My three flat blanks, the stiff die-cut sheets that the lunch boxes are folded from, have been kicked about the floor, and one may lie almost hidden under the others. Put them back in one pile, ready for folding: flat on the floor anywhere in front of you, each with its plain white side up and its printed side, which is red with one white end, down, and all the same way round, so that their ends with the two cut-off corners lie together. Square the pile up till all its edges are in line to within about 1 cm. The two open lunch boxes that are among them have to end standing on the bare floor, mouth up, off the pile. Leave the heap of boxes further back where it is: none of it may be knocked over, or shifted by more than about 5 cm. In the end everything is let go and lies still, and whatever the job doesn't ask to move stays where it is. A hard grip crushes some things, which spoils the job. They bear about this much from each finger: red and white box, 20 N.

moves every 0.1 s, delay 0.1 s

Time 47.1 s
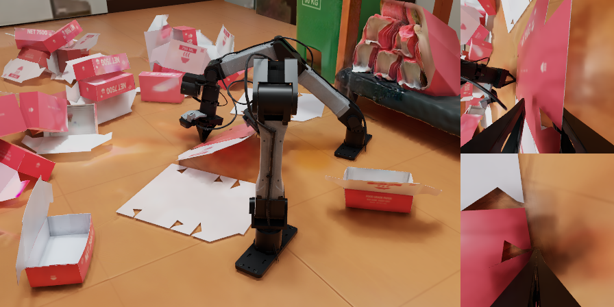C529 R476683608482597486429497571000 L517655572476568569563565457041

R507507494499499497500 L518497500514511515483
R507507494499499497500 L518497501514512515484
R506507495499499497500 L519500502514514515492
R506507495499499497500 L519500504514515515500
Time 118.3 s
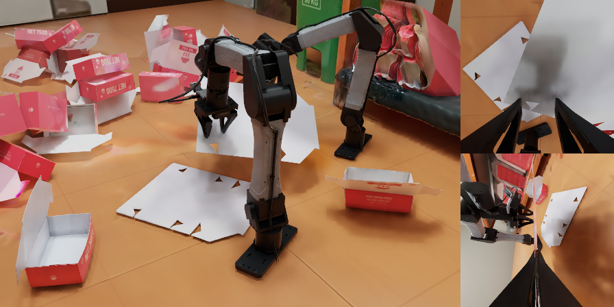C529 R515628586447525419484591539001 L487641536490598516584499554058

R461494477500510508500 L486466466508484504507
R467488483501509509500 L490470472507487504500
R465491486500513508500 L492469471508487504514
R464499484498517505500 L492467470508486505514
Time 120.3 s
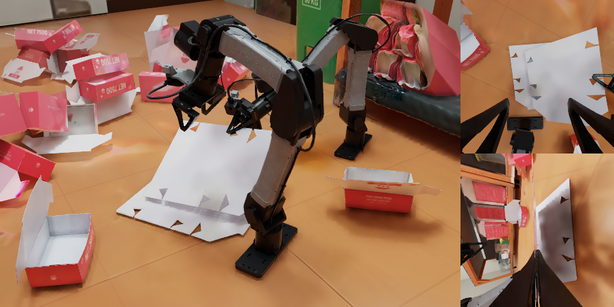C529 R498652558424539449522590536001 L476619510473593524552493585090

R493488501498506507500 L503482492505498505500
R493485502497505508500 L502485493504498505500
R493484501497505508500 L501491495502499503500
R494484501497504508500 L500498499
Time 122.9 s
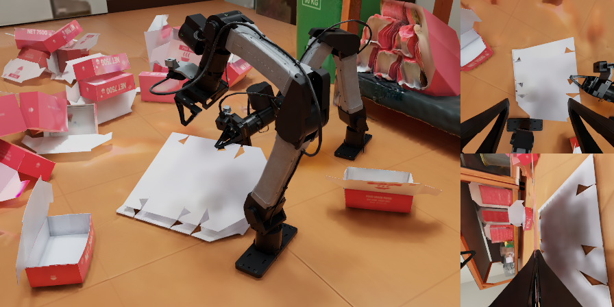C529 R489657545419530449517594529001 L477615508468591527550492586090

R492507496
R493506496
R494506496
R495508497
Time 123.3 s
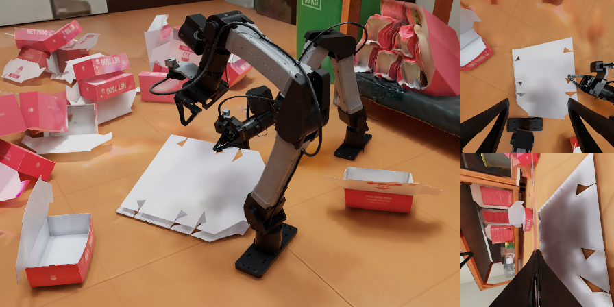C529 R487658545419528449515595528001 L477615508468591527550492586090

R496508497
R496507498
R497505498
R497505498
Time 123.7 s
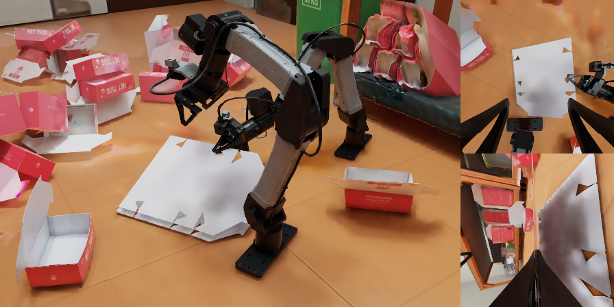C529 R487659545418527449514595528001 L477615508468591527550492586090

R497506498
R497506498
R498505499
R497501499
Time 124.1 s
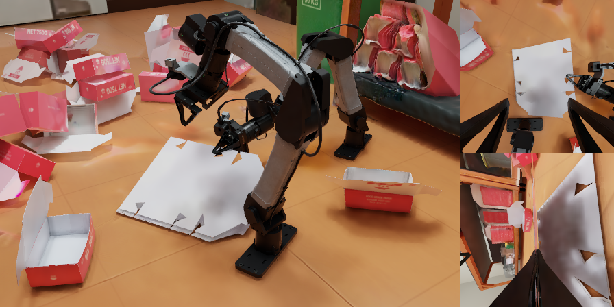C529 R487661544418529450516595528001 L477615508468591527550492586090

R497497499
R498497499
R499498499
hold
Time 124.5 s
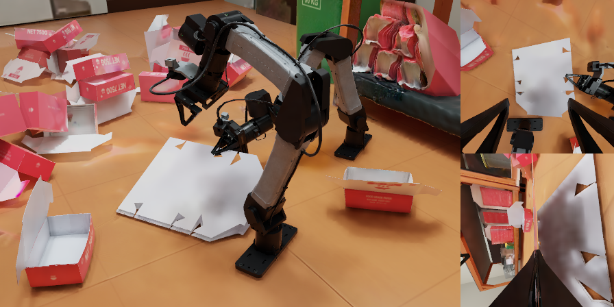C529 R486661544418528450515595528001 L477615508468591527550492586090

hold
R500499500500500500516
R500499499500500500516
R500497499500500500511
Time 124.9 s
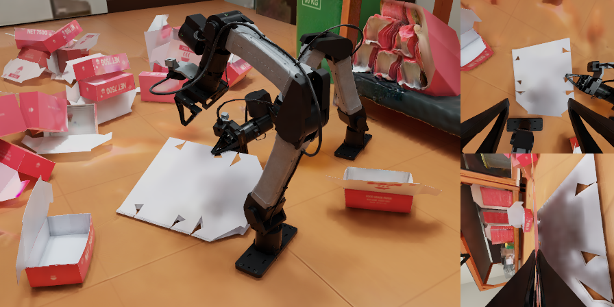C529 R486660544418528450515595528016 L477615508468591527550492586090

R500497498
R500498499501500499505
R500499500501500499505
R501504501504500497500
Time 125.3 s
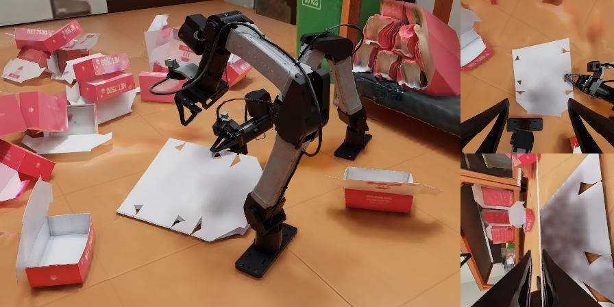C529 R486659543418527450514595528020 L477615508468591527550492586090

R502508502506500496500
R502511503508500495500
R503513503510499495500
R503513503511499495512
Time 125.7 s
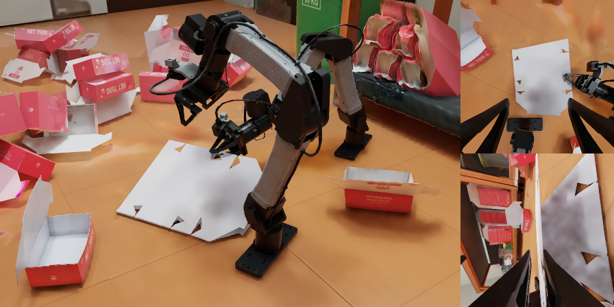C529 R486662544419532451518593531020 L477615508468591527550492586090

R504514503511499495512
R504514503511499495512
R504514503512499495506
R504513504512500495500
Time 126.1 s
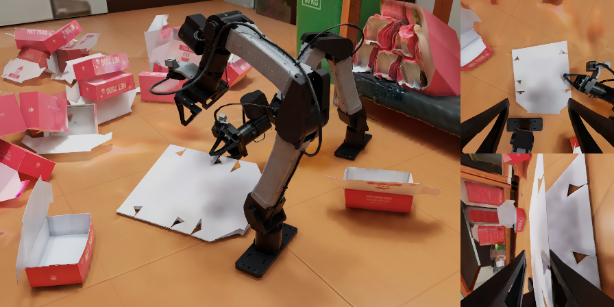C529 R486665544420539454521590539037 L477615508468591527550492586090

R504513504512500495500
R504514504512500494500
R504514504512499494500
R504514505511499495505
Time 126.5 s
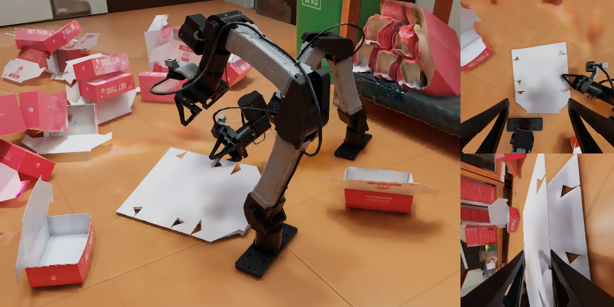C529 R486667544422545457524585546037 L477615508468591527550492586090

R505516505511499495505
R506518506510500495500
R505519506509500495500
R505520506508500495500
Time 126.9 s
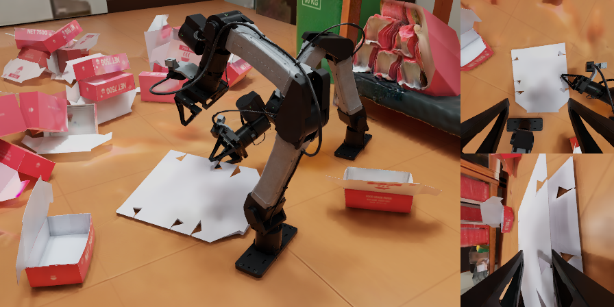C529 R486669544423550460526582552042 L477615508468591527550492586090

R505521506508499495500
R505519505507499495500
R504515505506499496500
R504512505505499497500
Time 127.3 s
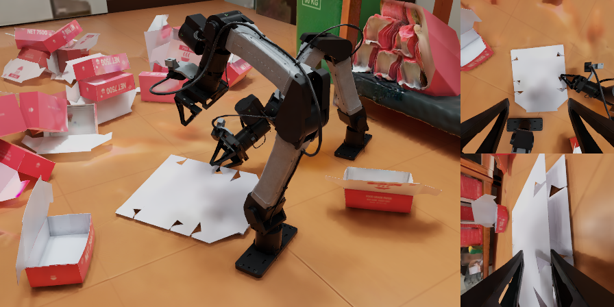C529 R487673545424553462528579555042 L477615508468591527550492586090

R504510505504499497500
R506509509504500497500
R508509513504500497500
R511506519504500497500
